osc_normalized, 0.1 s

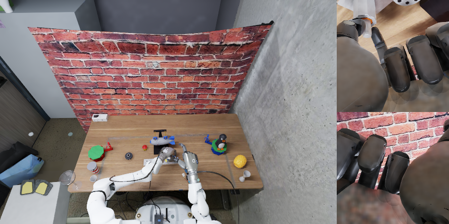R 455 -101 334, 72 47 -51, -70 49 -52, 72, tips -77 -123 230, -71 -211 230, -30 -140 134, -6 -137 140, 10 -146 127. L 545 -97 57, -1 -34 -94, 100 -6 1, 10, tips -53 160 214, -54 179 215, -28 153 120, -7 157 116, 12 162 110. Camera -71 -41 1339, 65 0 -76, -2 -100 -1

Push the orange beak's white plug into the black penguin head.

[0.000, 0.000, 0.000, 0.000, 0.000, 0.000, -0.57, 0.000, 0.000, 0.000, 0.000, 0.000, 0.000, 0.000, 0.000, 0.000, 0.000, 0.000, 0.000, 0.000, 0.000, 0.000, -0.003, 0.000, 0.025, 0.000, 0.000, 0.000, 1.00, 0.000, 0.000, 0.000, 0.000, 0.000, 0.000, 0.000, 0.000, 0.000, 0.000, 0.000, 0.000, 0.000, 0.000, 0.000]
